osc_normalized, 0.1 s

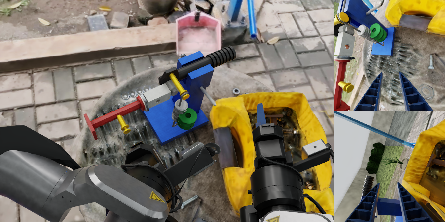R 498 -237 160, 98 -2 -19, -18 -36 -91, 34. L 379 -25 153, 67 -18 -72, -66 -59 -47, 32. Camera 94 1 849, 50 -5 -87, 3 -100 7

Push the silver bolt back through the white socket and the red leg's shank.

[-0.068, 0.116, 0.009, -0.217, -0.142, 0.164, 0.31, -0.069, -0.029, -0.143, -0.166, 0.058, -0.053, 0.37]
